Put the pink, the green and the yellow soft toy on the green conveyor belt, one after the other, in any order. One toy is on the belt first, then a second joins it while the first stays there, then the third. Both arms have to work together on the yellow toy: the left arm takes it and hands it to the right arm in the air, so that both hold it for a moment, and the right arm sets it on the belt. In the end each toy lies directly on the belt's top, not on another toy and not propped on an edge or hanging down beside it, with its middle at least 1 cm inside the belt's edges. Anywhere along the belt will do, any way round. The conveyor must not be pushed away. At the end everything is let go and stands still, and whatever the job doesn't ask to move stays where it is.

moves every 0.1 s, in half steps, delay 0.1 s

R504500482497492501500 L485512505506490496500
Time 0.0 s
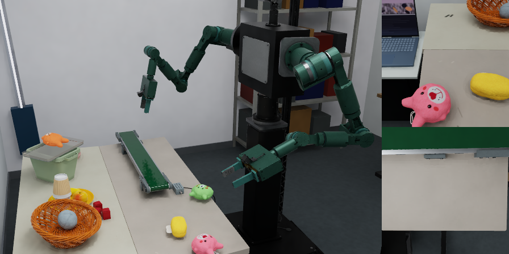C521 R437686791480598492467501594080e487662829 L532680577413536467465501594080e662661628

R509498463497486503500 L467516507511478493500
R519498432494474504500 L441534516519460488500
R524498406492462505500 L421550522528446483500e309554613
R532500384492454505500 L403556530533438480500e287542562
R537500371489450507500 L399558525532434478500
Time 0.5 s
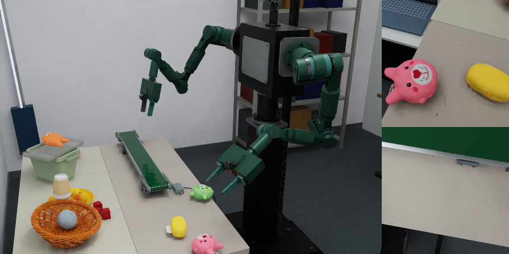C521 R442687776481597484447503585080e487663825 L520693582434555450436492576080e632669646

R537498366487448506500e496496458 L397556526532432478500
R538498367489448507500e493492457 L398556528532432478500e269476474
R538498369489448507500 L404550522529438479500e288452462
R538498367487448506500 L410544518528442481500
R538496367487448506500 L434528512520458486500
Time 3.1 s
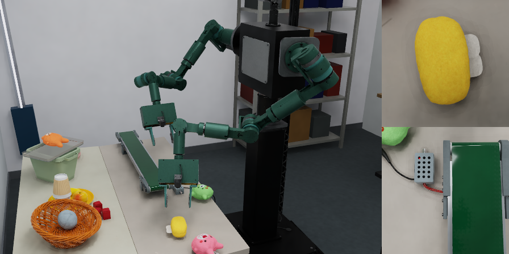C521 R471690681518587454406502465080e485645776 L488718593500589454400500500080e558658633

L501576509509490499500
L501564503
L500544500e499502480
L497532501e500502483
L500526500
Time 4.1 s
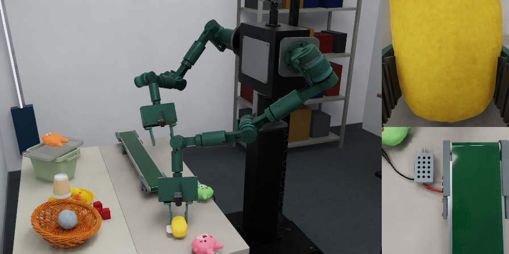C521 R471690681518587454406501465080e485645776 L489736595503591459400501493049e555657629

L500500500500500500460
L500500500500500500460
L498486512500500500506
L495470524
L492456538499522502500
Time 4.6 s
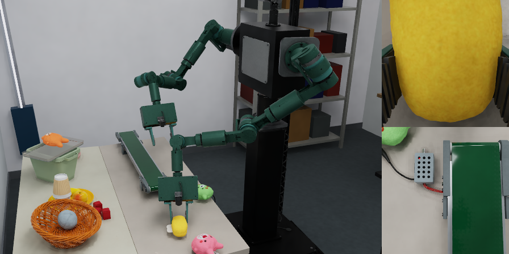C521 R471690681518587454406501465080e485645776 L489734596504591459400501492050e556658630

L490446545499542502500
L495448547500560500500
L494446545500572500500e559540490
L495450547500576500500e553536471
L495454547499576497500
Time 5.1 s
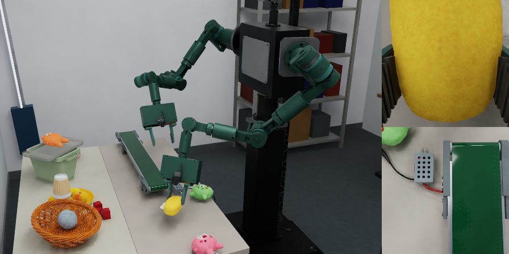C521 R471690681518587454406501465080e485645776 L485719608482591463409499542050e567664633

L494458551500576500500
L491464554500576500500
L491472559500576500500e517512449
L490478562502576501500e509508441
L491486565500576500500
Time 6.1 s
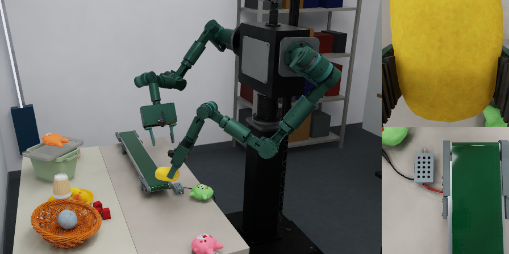C521 R471690681518587454406501465080e485645776 L480706642460591515532499595049e571667615

L489490571500576500500
L487488570502576501500
L487488563502570501500
L490488560500564500500
L492490544500544500500
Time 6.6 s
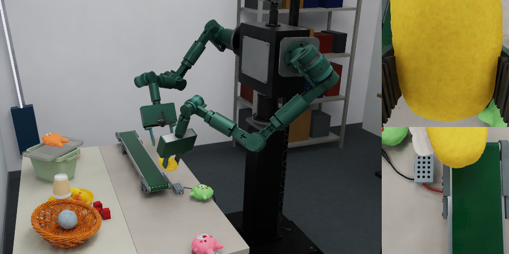C521 R471690681518587454406501465080e485645776 L478704659479591537586499552049e558658611

L493492530500528500500
L497496514500514500500
L499498504
hold
hold
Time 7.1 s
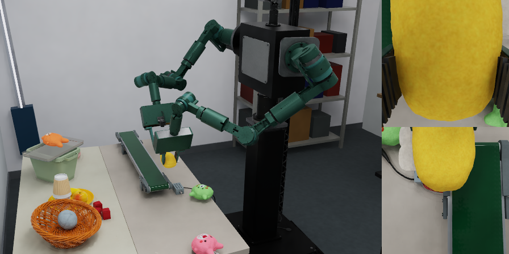C521 R471690681518587454406501465080e485645776 L477703664486591540594499535049e551653613

hold
R503512492
R507524486
R511538476
R513552471
R512544474
R509532482
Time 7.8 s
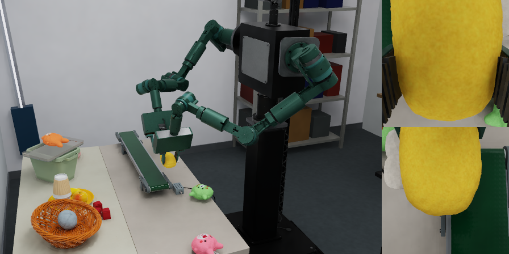C521 R472697676518586453406501465080e488645773 L477703664486591540594499535049e551653613

R507524488
R506518489
R505510493500500500460
R501506496500500500460
R500504500500500500460
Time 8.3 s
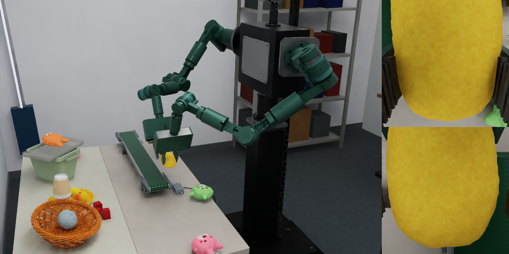C521 R474702673518586453406501465071e490645771 L477703664486591540594499535049e551653613

R500500500500500500460
R500500500502502501460
R500500500500500500460
R500500500500500500460
hold
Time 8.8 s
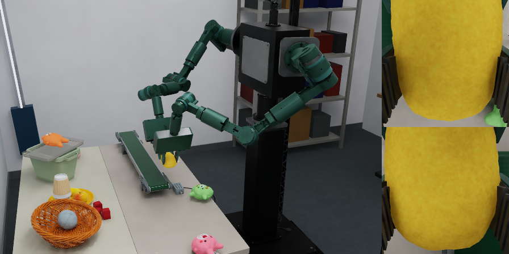C521 R474703673518587453406501466049e491645771 L477703664486591540594499535049e551653613

hold
R500500500500500500506 L500498500500500500531
L500498500500500500531
L506496483500500500523
L512494468500500500511
R489502517 L529492440
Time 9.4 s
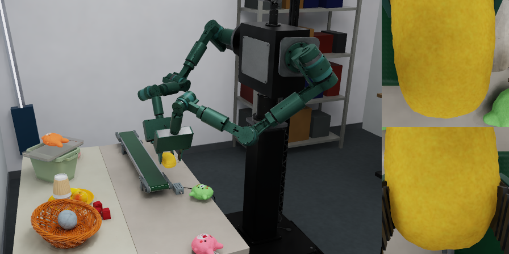C521 R474703673518587453406501466049e490646772 L478702663486590540594500534079e554654611

R477504534 L542490422
R455508564 L571512445508472507500
R441508585 L596530478515446512500
R428512603 L617548496517440513500
R424512608 L617548507518438515500
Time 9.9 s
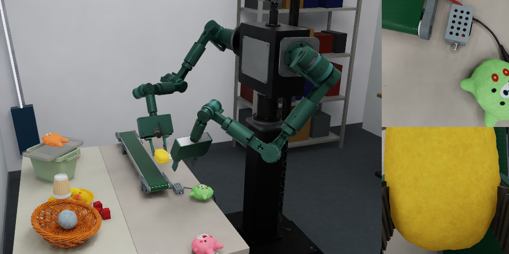C521 R464704687518587453406501465049e485649782 L495704651470586540582502557079e577667603

R422512612 L607544510517444513500
R422510612 L596540510514452509500
R428526608 L568530506508466507500
R435542602500504500500 L547520505507478505500
R457552576 L522508504503488503500
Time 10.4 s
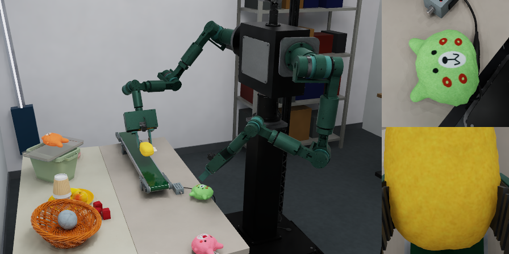C521 R446707713518586453406500465049e478652800 L516714653446578532552500586079e622677615

R474554554 L510504502
R488542532
R493530519
R497514508
R499504502
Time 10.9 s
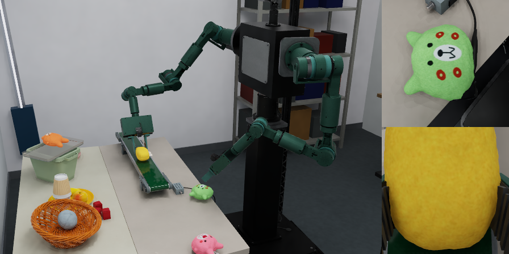C521 R439719726517587453406500466049e478654808 L519714653443577530547500588079e628676617

hold
hold
R500500500500500500530 L488510504
R500498500500500500530 L478520509
R497482508500500500522 L468540512500496500500
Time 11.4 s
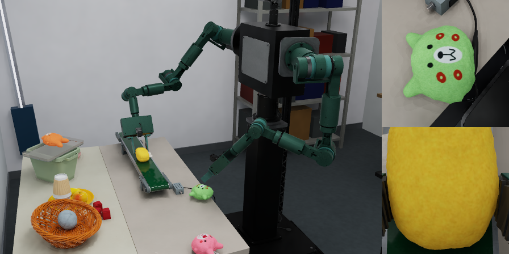C521 R439719726517587453406501466063e478654809 L517716654443577530547500588079e627676618

R495468513500500500511 L461556513
R491446531 L475556510
R490426545 L489550502
R490422569 L498542499
R492424586 L500532500
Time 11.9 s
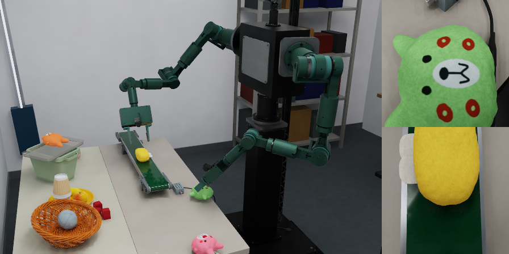C521 R438706734518586453406501466079e476652815 L511728656443576529545500589079e623677620

R494438592 L503524499
R499452585 L503522497
R501470562 L500514500500500500460
R499480542 L497506501500500500460
R499490519 L497502501500500500460
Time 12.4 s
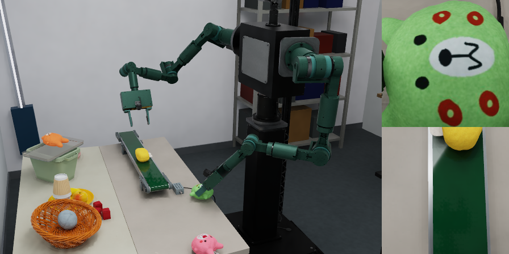C521 R437693753517586453406501467079e473650831 L511734656443577529545499589065e624676619

R500498506 L500500500500500500460e497500490
L500500500500500500460e498500489
L501500498500500500460
hold
hold
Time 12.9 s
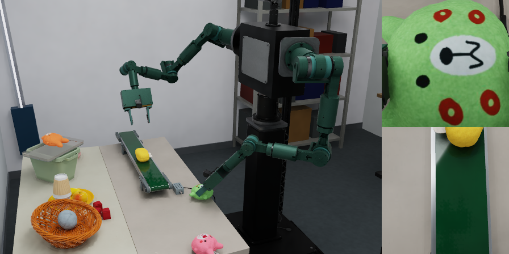C521 R437692755518586453406501466079e473649832 L511734656443577529545499589060e624676618

L497480501500500500506
L497460501
L495424502500504500500
L494396504500508500500
L455402511500512500500
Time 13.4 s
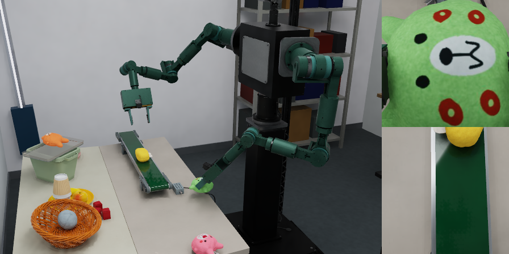C521 R437692755518586453406501467079e473649832 L511723656444577530546499589060e619677618

L418422519500514500500
L387450524501514503500
L371478525501514503500
L367488525500514500500
L366486527500514500500
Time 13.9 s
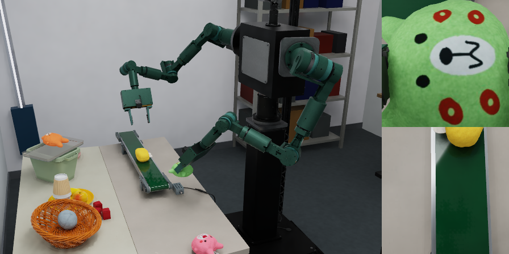C521 R437692755518586453406501467079e473649832 L486710662448577537558499582060e590674616

L376486548499512502500
L385490568499508502500
L412502593
L433510607e431448560
L459528587e454460545
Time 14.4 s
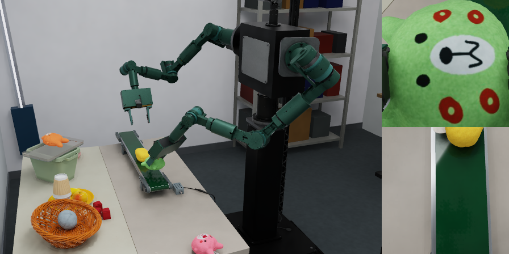C521 R437692755518586453406501467079e473649832 L458709679451577541564500577060e562662625

L470538557
L485536535
L493526519
L495512509
L497504501e495496492
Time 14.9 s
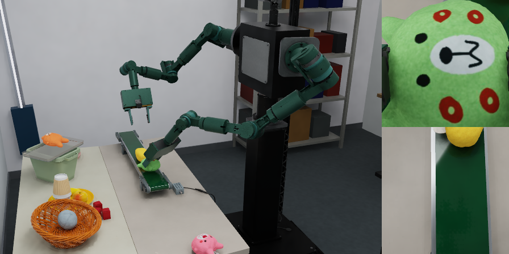C521 R437692755518586453406501467079e473649832 L453718691451577541563499577060e556655634

Le496498488
hold
hold
hold
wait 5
L500498500502500501520
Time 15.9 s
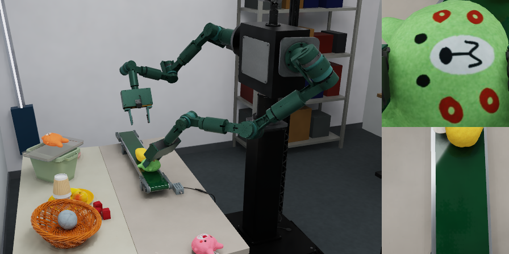C521 R437692755518586453406501467079e473649832 L453718691451577541564499577060e555655633

L500498500500500500520
L503480499500500500513
L505460498
L509428486e492498459
L515404476499500497500e485492450
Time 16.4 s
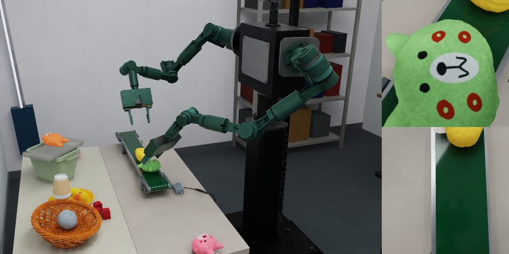C521 R437692755518586453406501467079e473649832 L454711691451576542564499577079e556656630

L532444431497500497500
L548492392497500497500
L560518373496498494500
L558514377
L557516376497498497500
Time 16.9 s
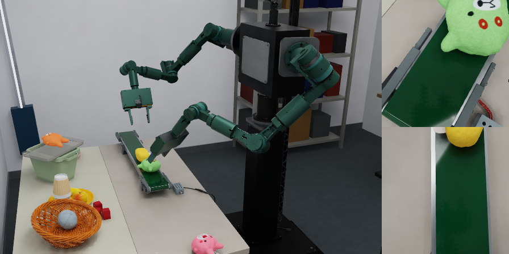C521 R437692755518586453406501467079e473649832 L464702669453579540563499577079e562660611

L557516374495498496500
L559514375
L559516375498500495500
L557516376498498495500
L556512378497498497500
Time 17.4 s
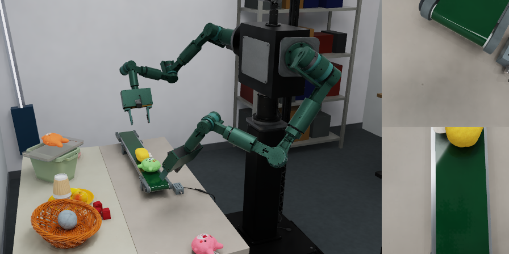C521 R437692755518586453406501467079e473649832 L479706636455581537563499578079e577664589

L558514377497498497500
L558514377497498497500
L558514377498498495500
L558512377498500495500
L558512377497500497500e559480451
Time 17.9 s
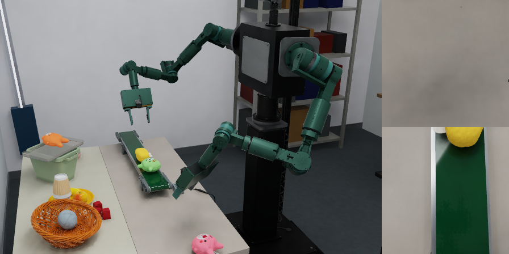C521 R437692755518586453406501467079e473649832 L493710604457583535562499578079e594660571

L557512376497498497500e556478459
L558514378497498497500
L558512378497498497500
L554510388498498495500
L549508397
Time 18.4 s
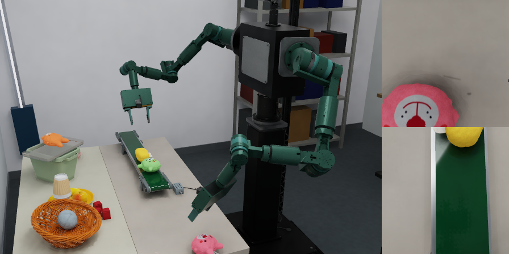C521 R437692755518586453406501467079e473649832 L508713572459585532561499579079e607654559

L534506425
L522504451498498499500
L510500478
L505500493
hold
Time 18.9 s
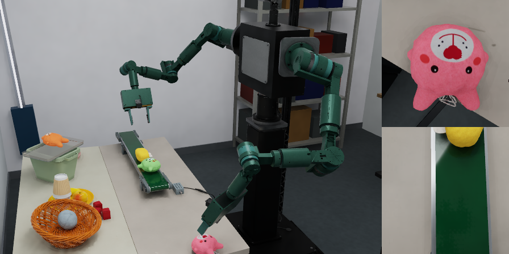C521 R437692755518586453406501467079e473649832 L515715558460586531561499580079e611650555

hold
L493518508
L486536514
L486560516
L486578514
L495566509
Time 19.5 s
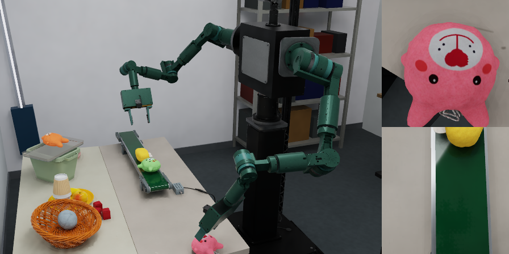C521 R437692755518586453406501467079e473649832 L512724559460586531560500580079e609653558

L499544504
L500532500
L500528500
L499516502500502500460
L499506502500502500460
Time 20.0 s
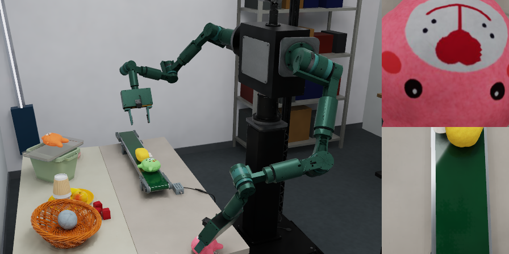C521 R437692755518586453406501467079e473649832 L512735560460586531560500580075e606656562

L498500499500500500460
L500500500500500500460
L500500500500500500460
L500500500500500500460
L494486511500500500506
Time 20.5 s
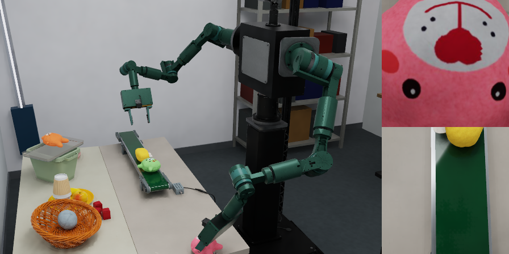C521 R437692755518586453406501467079e473649832 L512735560460586531561500579068e606656562

L489474524
L480450542
L473432556
L465422570
L463416576
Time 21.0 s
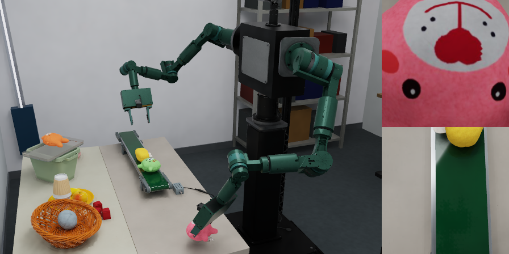C521 R437692755518586453406501467079e473649832 L507723571460586531560499580069e604656562

L456434590500504500500
L450454601
L446476610
L446488612
L445494614
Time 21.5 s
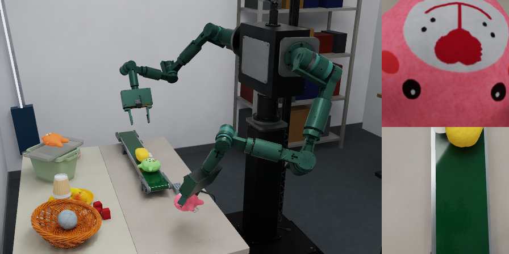C521 R437692755518586453406501467079e473649832 L496711593461586532562499579069e594658567

L444494616
L444494616499504502500
L445494614
L445494614e433508584
L444494616e434502586
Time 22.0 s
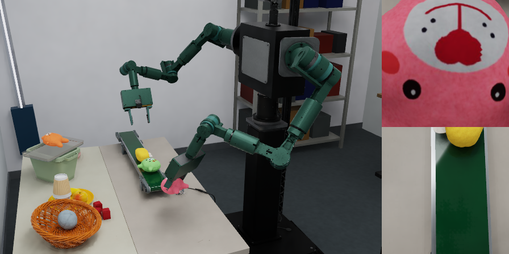C521 R437692755518586453406501467079e473649832 L481710626461586532563499578069e576662586

L444494618
L444492616
L446504610
L450516605500502500500
L465530579
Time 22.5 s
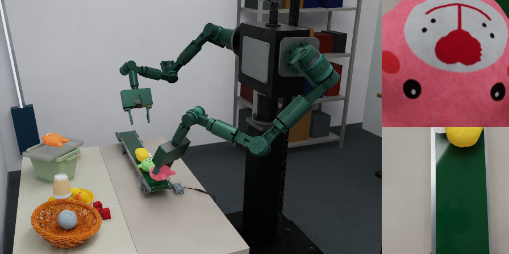C521 R437692755518586453406501467079e473649832 L467710655462587532563499578069e561660606

L475540550
L487536529
L494526517
L497512509
L499504502
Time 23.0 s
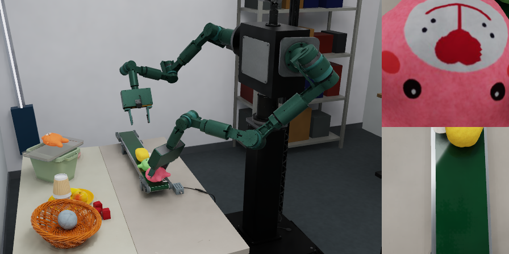C521 R437692755518586453406501467079e473649832 L462719665462587532563499578069e556657616

hold
hold
hold
L498498499500500500514
L498498499500500500511
L503478499500500500506
